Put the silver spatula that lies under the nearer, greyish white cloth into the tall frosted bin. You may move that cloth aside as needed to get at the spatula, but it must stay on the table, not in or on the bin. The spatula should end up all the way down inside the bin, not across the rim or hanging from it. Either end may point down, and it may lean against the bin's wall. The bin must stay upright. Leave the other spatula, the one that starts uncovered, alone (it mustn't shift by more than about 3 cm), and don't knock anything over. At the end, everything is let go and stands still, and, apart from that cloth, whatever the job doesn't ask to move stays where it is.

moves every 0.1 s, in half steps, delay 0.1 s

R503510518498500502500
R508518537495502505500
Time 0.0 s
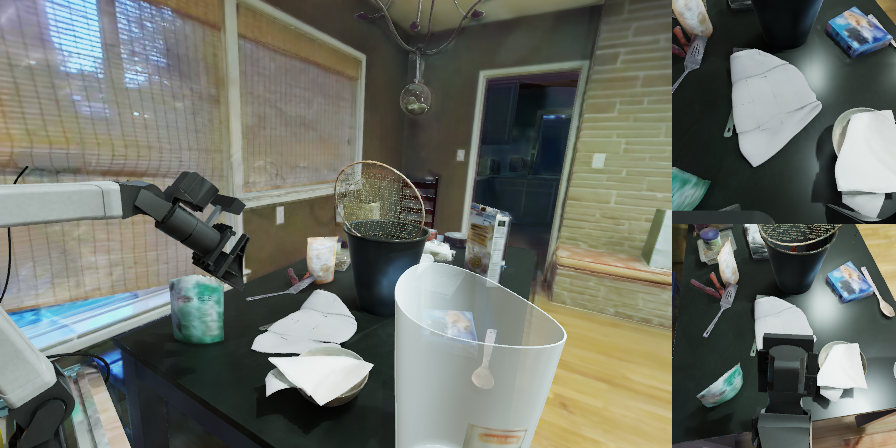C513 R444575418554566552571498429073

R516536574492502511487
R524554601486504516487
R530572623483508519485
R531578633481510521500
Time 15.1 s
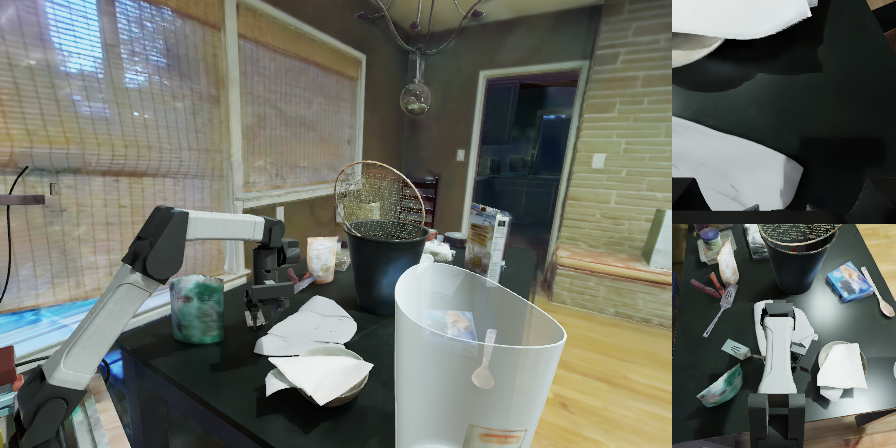C513 R454614441505598480408496461040

R500494500
R500496500
R500496500
R500496500
R500496500
R500496500
R500496500
R500496500
R500496500
R500496500
R500496500
hold
R500496500
R500496500
hold
R500496500502498500460
R500496500502498500460
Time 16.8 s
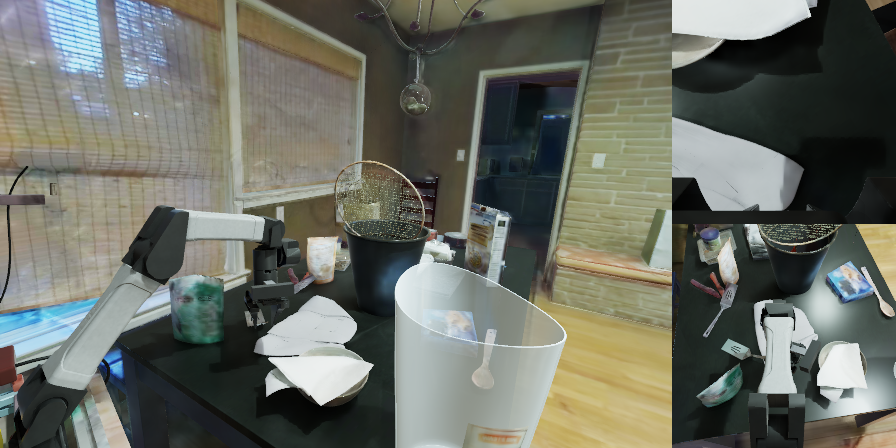C513 R455614441505598480408496462034

R500496500500500500472
R500496500500500500484
R500496500500500500484
R500496502502500498484
R501472504505500495490
R501446504511500490490
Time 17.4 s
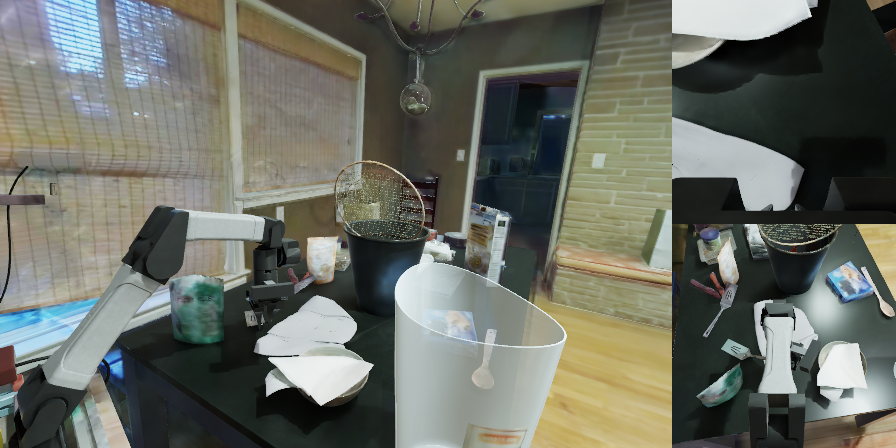C513 R455614441505598480408497462017

R514412522523488480490
R527382542536476470490
R539370565544456461490
R550370583547440452490
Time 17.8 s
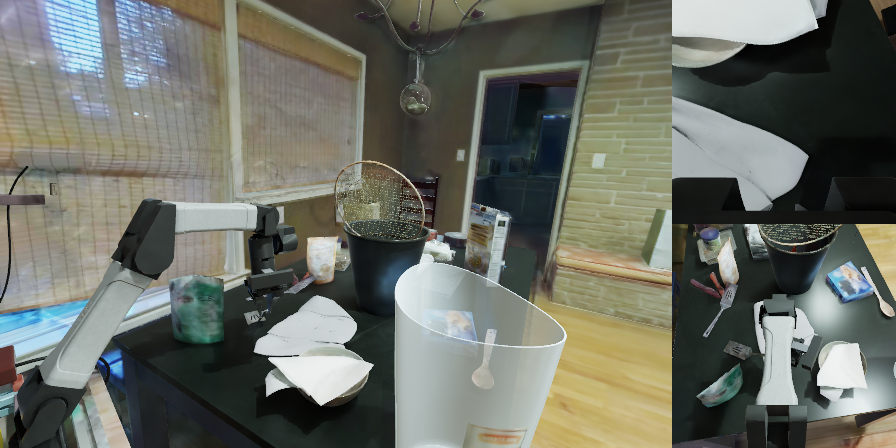C513 R456604443513598489410507456017

R553370589544428444490
R550370587539424439490
R545362580534422434490
R542350576531422430490
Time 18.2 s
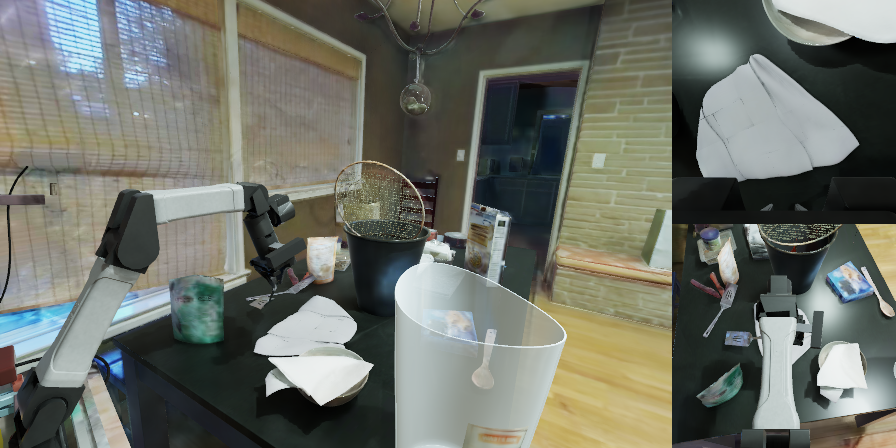C513 R463588452535593513433535435017

R537336569528424423490
R534324563525426417490
R530316552520432412490
R528310546518436408490
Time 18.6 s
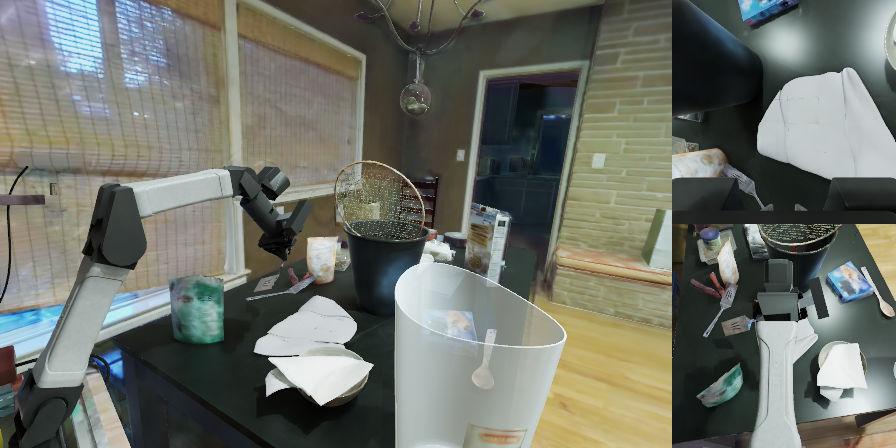C513 R468570459553576537474557422017

R528304534515442404490
R526298522513448401490
R539292492508462397490
R553286465506474396490
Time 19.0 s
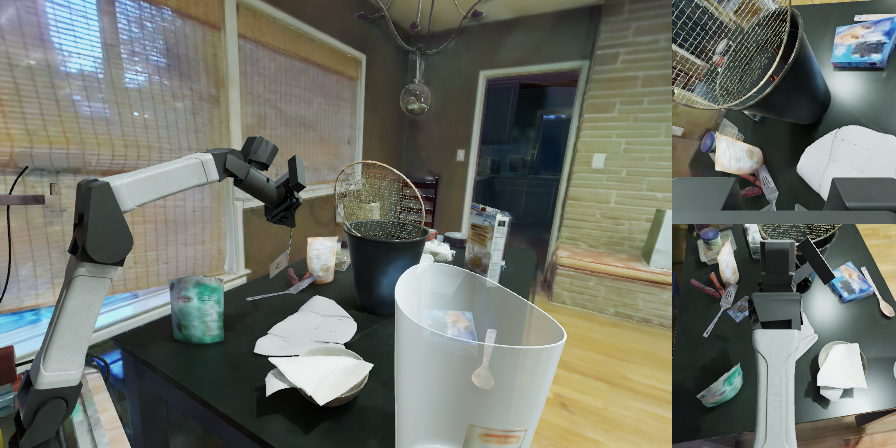C513 R472548462566550557521560423017

R569290434504488398490
R575294413503500402490
R571308398500508409490
R564316391499512415490
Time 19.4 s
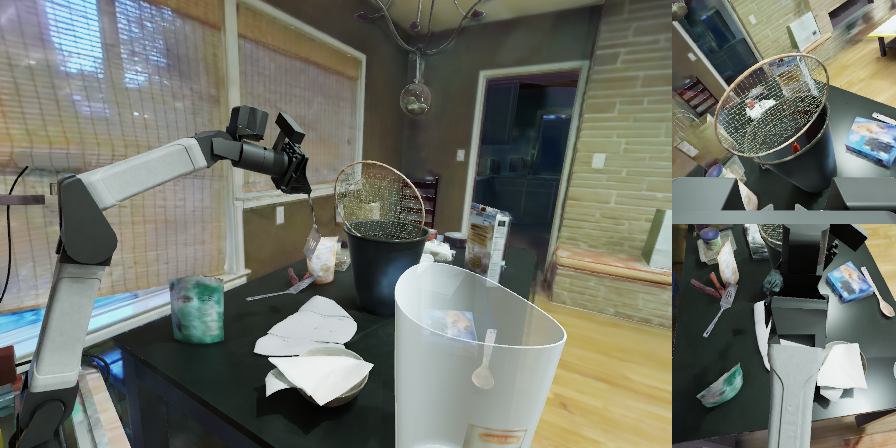C513 R484524450578520559547543423016

R552324382495516420490
R545328375494520424490
R536332367494526426490
R526334360495528428490
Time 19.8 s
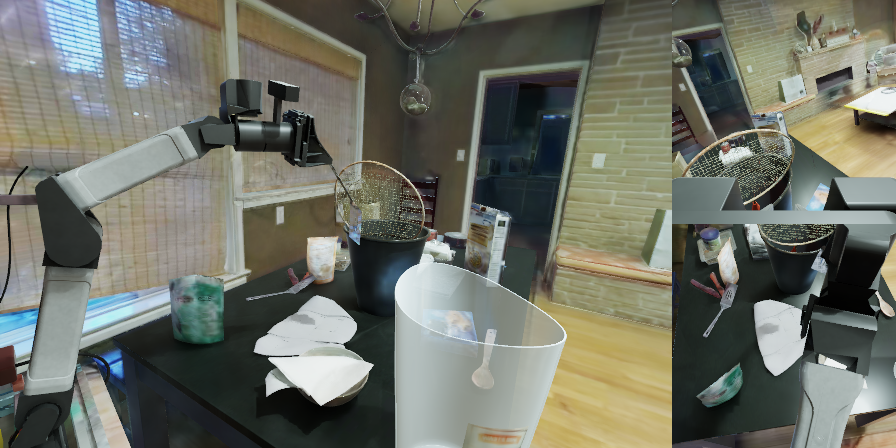C513 R496506430587497550549522416016

R513340354495530432490
R505344349494532436490
R500358346497534444490
R496370345498534448490
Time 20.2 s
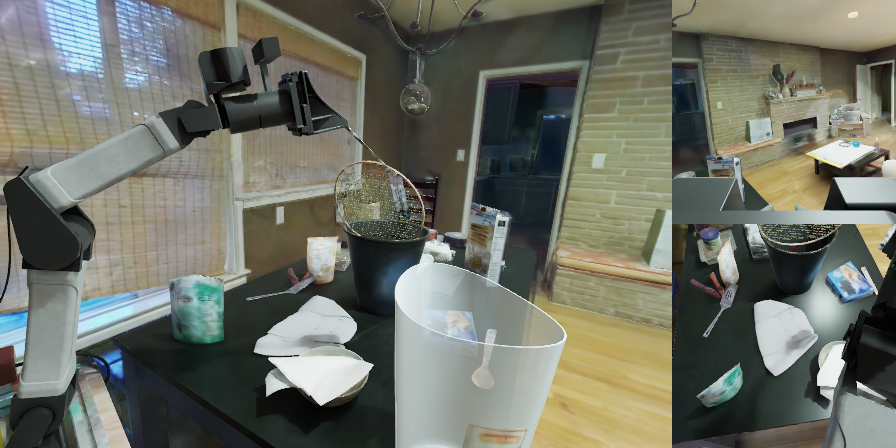C513 R503488405591476533536506407016

R497394341499534458490
R498414336499536466490
R505448341499536480490
R513476350496534490490
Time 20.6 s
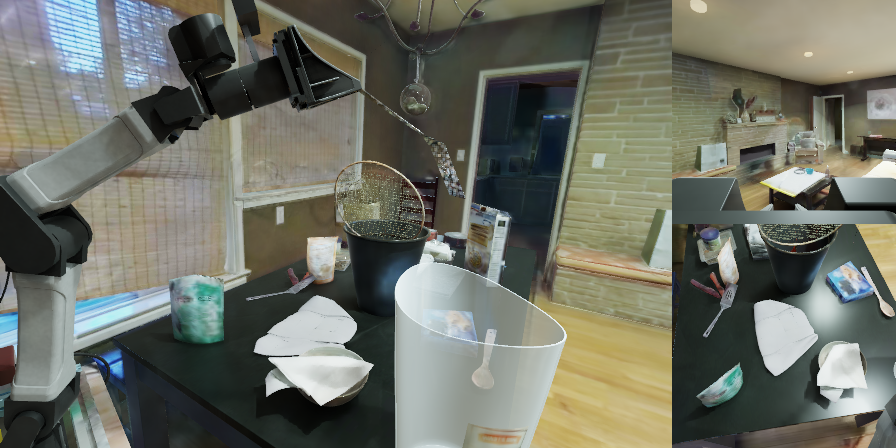C513 R507479376593464513514501401016

R512490387497526496490
R513500417498518498490
R512500464498508498490
R515502492
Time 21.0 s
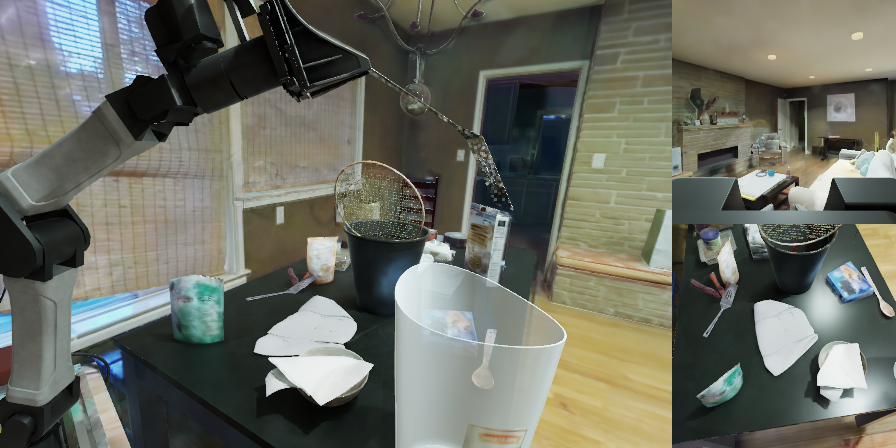C513 R507478355593464496496501400016

R513502506
R513500508
R514500510
R514500510
R513500508
R511498504
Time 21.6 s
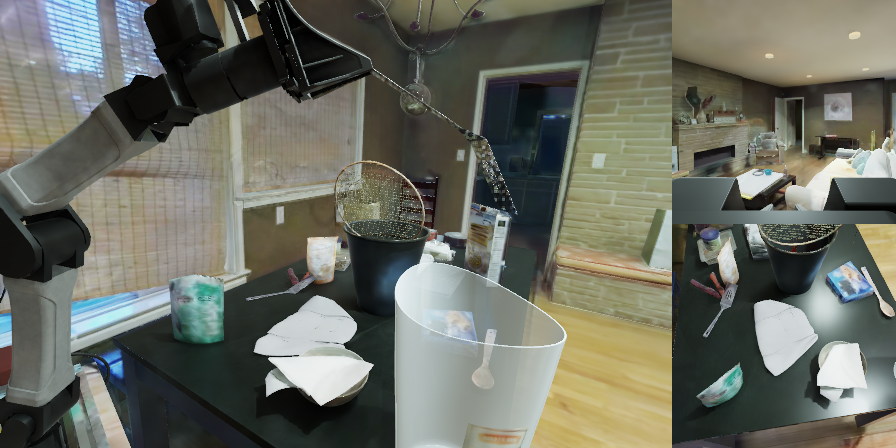C513 R508479354593465496496500400016

R505492505
R497486505
R490482504501498494490
R490482504
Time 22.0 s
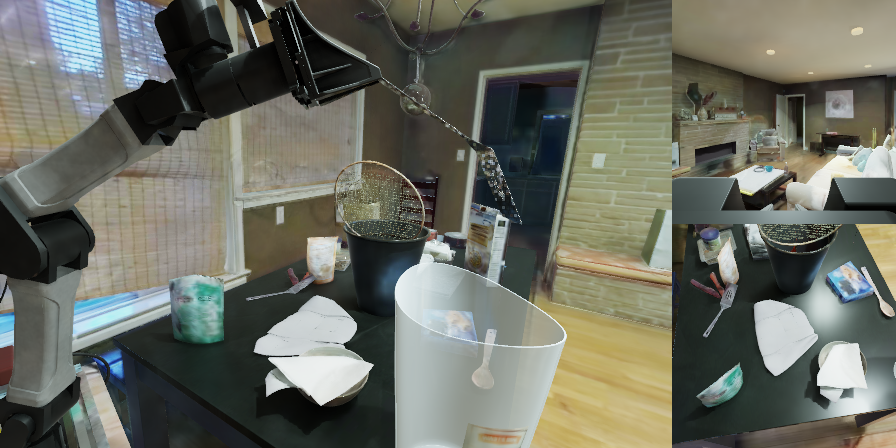C513 R510480354594465497496500400016

R492486501
R494492501
hold
R500506500
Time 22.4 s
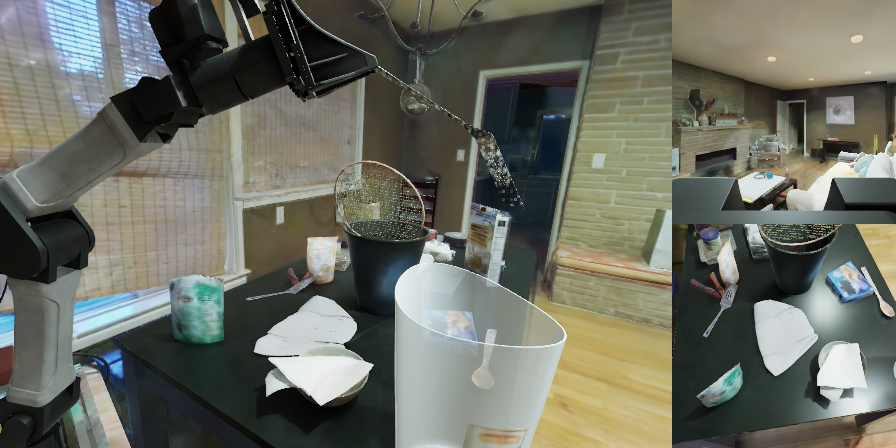C513 R509478354593463497497500400016

R500506500
R500506500
R500506500
R500506500
R500506500
R500506500
R502506500
R500506500
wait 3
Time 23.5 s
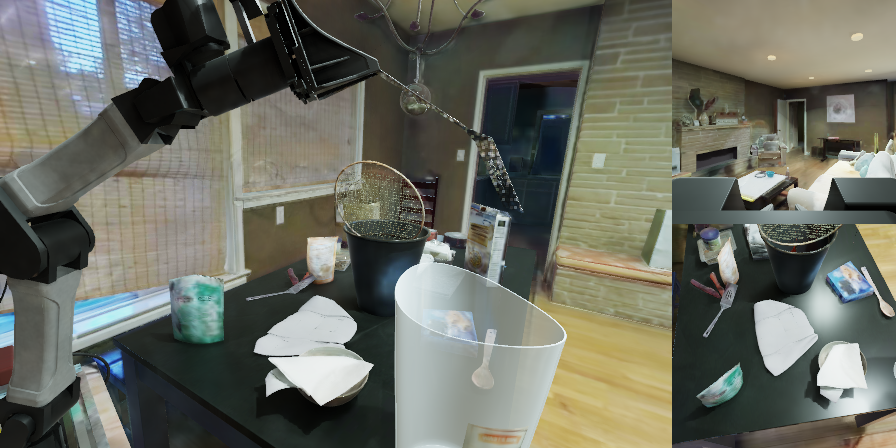C513 R510479354593463497497500400016

R496496501
R496496501
R496494523500496498490
R497492543500490498490
R493494586500480498490
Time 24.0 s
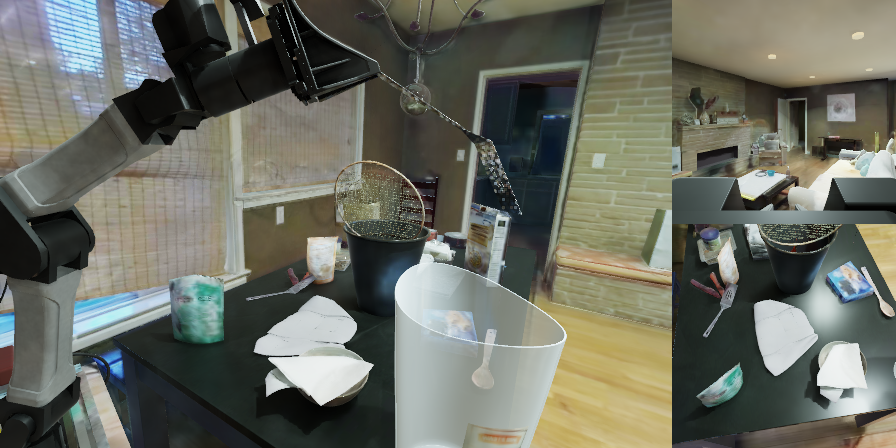C513 R510479356593464498498500400016

R490494617500472498490
R488510644499466504490
R490526657498464511490
R492552657495466519490
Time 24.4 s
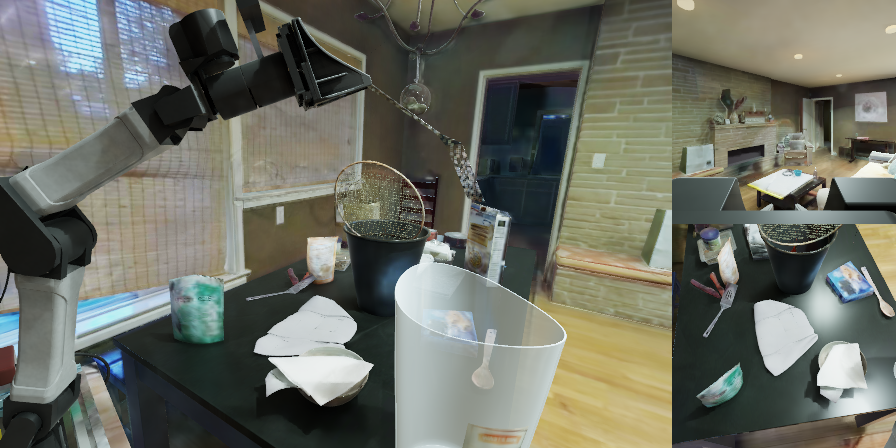C513 R509479376592464513514500401016

R498574652492466528490
R500594644489470534490
R504612641486472539490
R502628641482472541490
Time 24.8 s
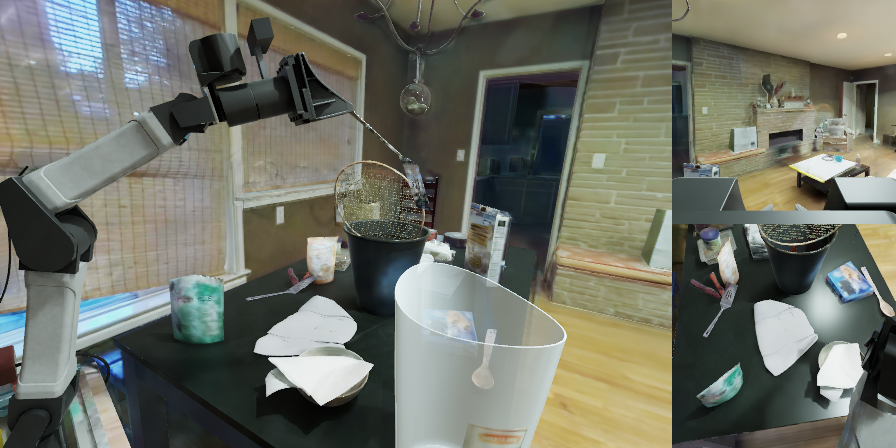C513 R504486402591474533534500406016

R498638640479472544490
R489644633477474544490
R478646627475474545490
R466650619471474545490
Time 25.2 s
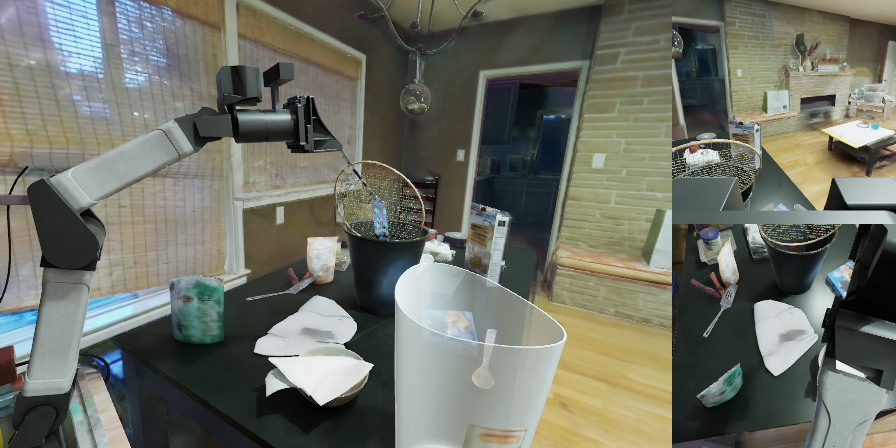C513 R499503425587496550550500413016

R457654612469476545490
R451664597463478548490
R447672585459478549490
R452686552454486554490
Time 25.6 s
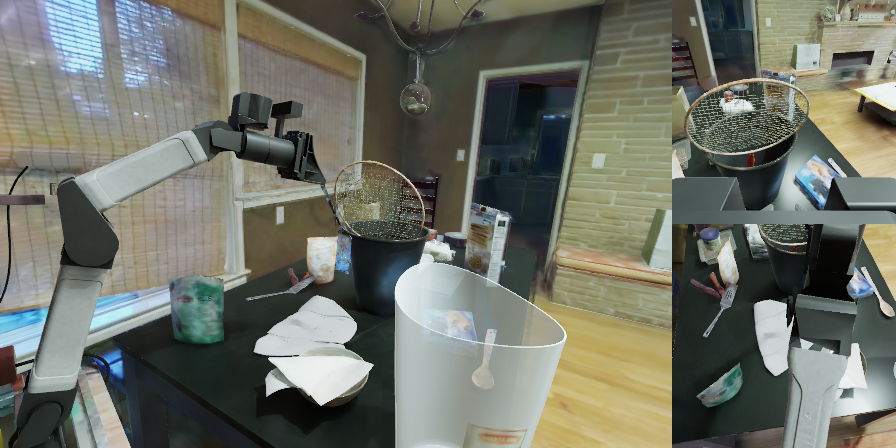C513 R490523443576521561562500422016

R457700523449490559490
R460702488443496562490
R458702466441500564490
R456680454445500559490
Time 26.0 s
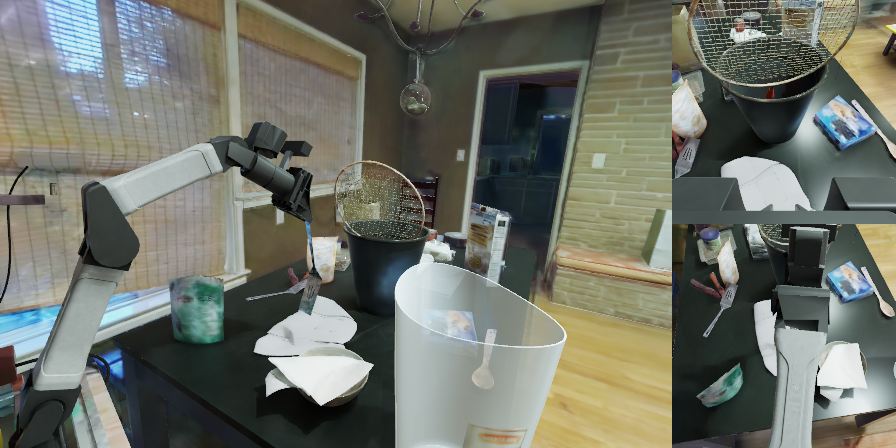C513 R482548447563553557567500426016

R454656453450500554490
R463622461460500543490
R473598470469500533490
R485580482475500524490
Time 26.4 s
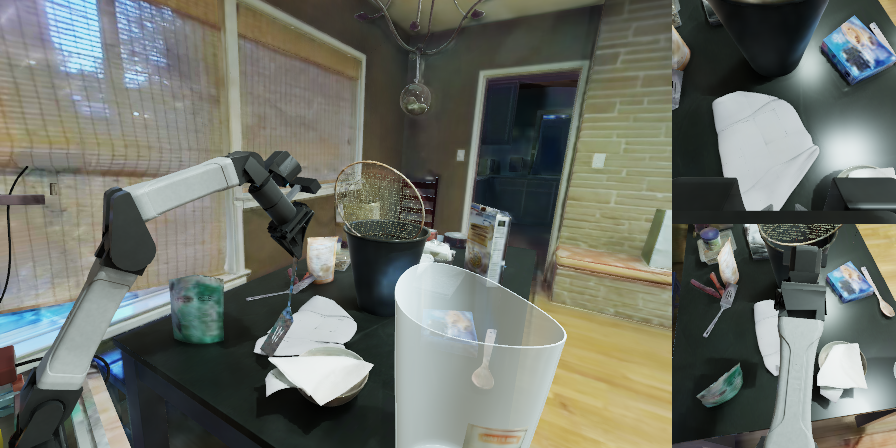C513 R476568441547577543567500426016

R494574491481500519490
R501574496482500517490
R504574499484500517490
R504564497486500514490
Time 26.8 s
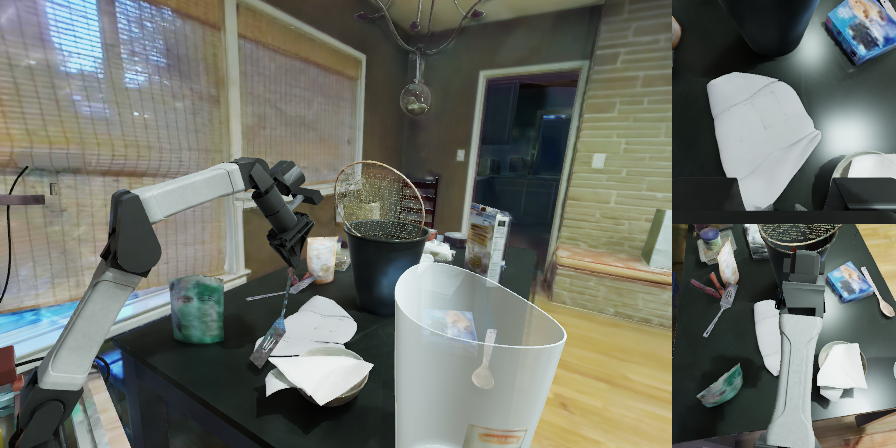C513 R475573441543582539567500426016

R501554496488500512490
R499544494489500510490
R499540494489500510490
R499540494489500510490
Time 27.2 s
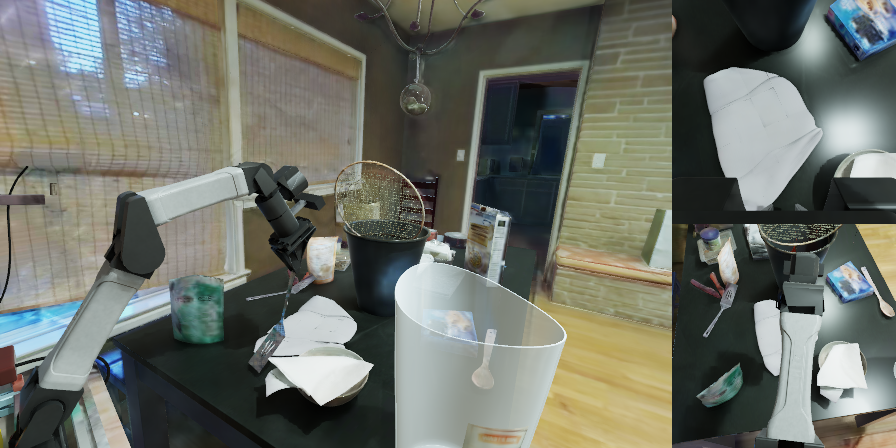C513 R475576441541583537567500426016

R499538496491500509490
R499534496491500507490
R499526496493500505490
R499514496
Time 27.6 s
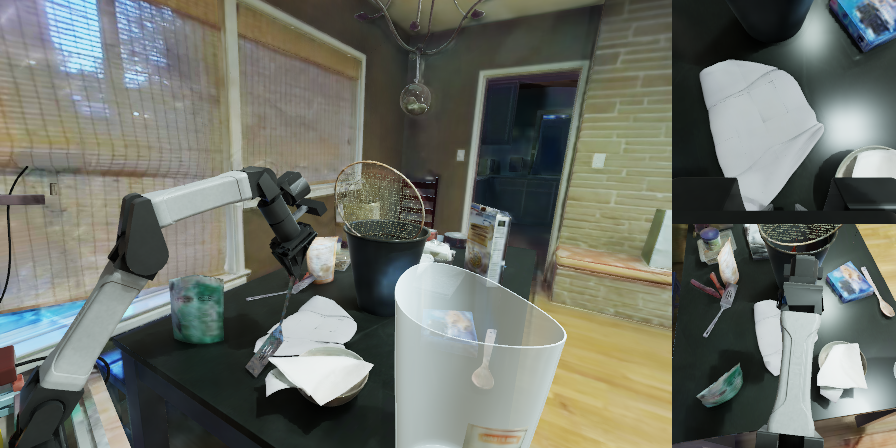C513 R475580441539585535567500426016

R499504496
hold
hold
hold
R500502498504500497490
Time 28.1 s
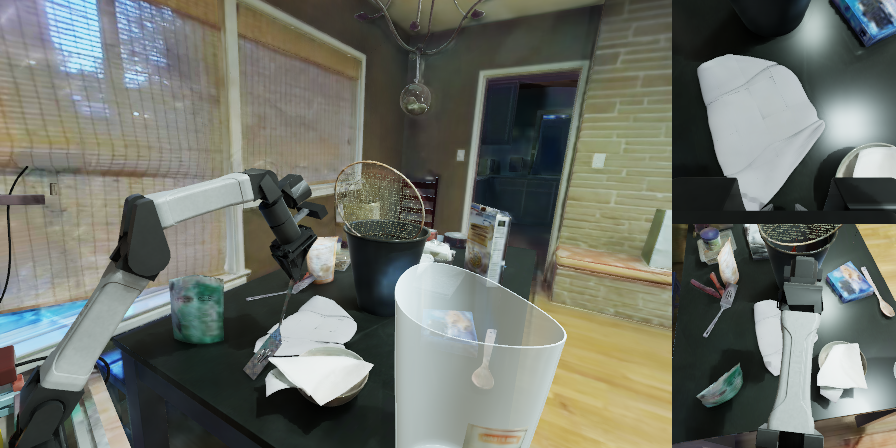C513 R475581440538586534567500426016

R500502500507500493490
R502496500514500486490
R505474505524500474490
R514454512533500464490
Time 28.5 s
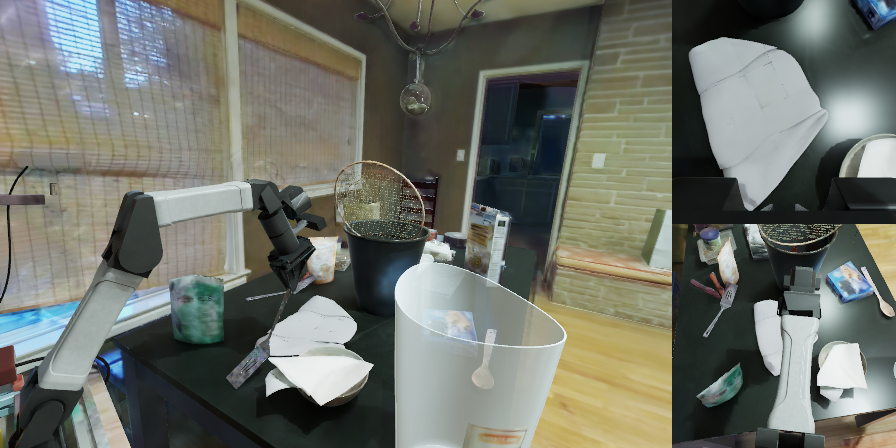C513 R472588438535588532567500426017

R524440521538500458490
R530438526540500455490
R533444529541500455490
R533446529538500460490
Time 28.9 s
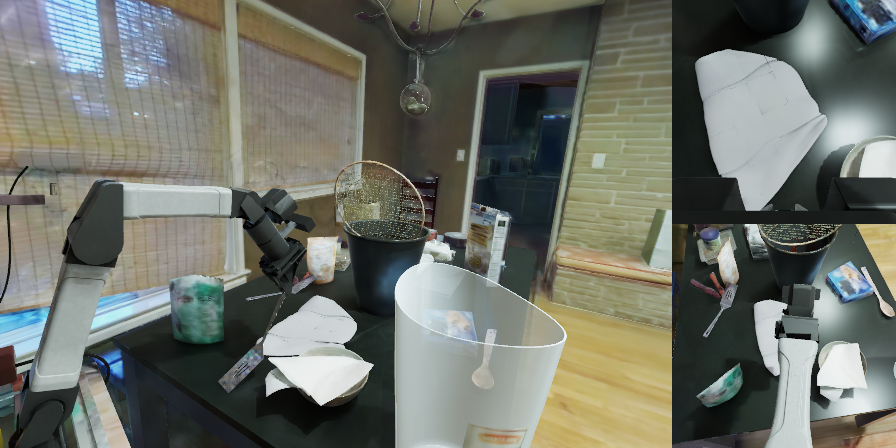C513 R471588437545580540567500426017

R531444528535500464490
R528418526528500471490
R526396522523500476490
R531358530524500472490
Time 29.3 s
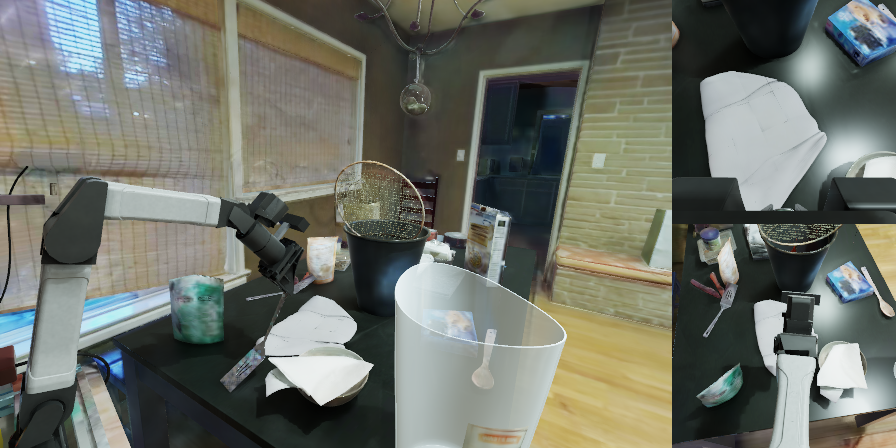C513 R472588438552571547567500426017

R536328535529500467490
R545304541538500460490
R547302543543500455490
R547296539547500450490
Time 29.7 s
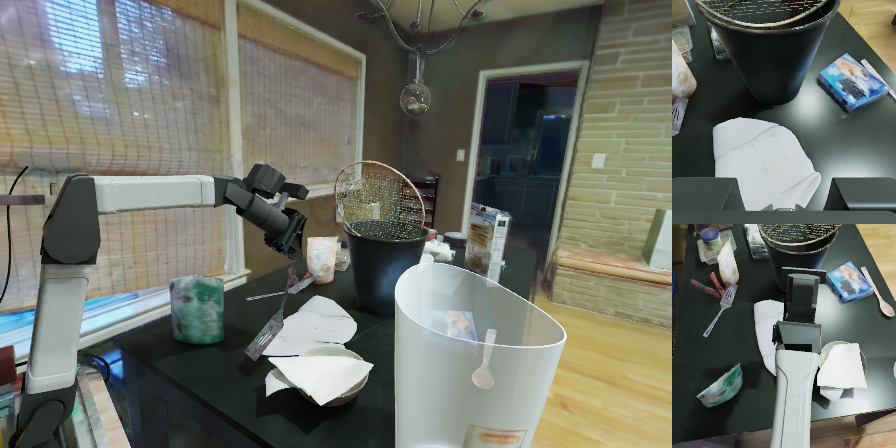C513 R478567444561556556567500426017

R546286537550500446490
R551274514552504443490
R558266495553508441490
R566274457549514442490
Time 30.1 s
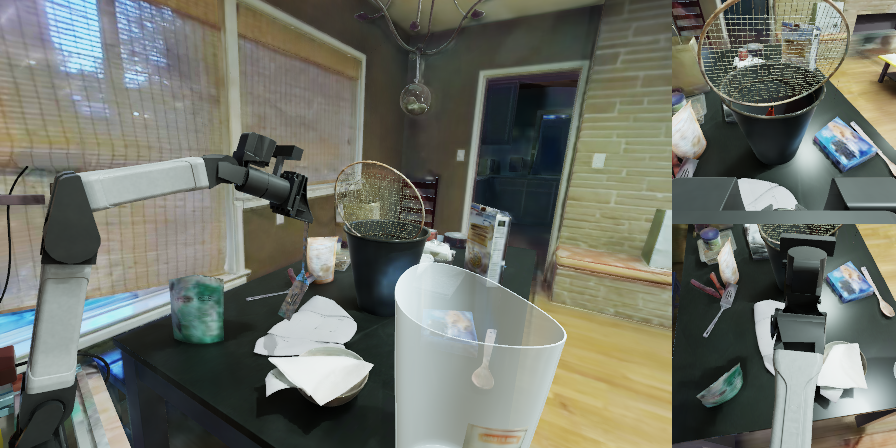C513 R484541448571530564567500426017

R574284428546520444490
R572302404540524447490
R566310392538526447490
R556322380532526448490
